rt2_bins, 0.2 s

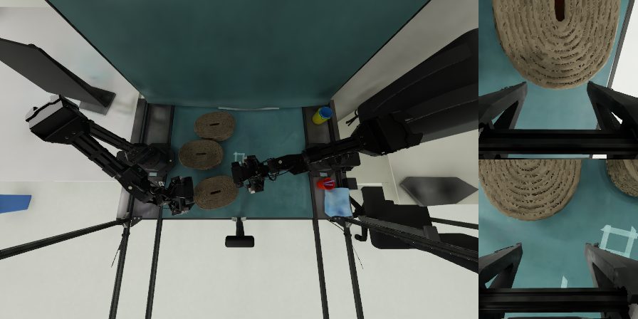R -108 -27 161, -9 42 -90, 98 20 -1, 67. L -191 224 137, -5 -35 -93, -97 -19 13, 66. Camera -159 4 786, 21 -1 -98, 0 -100 1

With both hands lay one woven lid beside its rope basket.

0 120 131 120 117 127 131 0 124 133 124 133 120 133 2
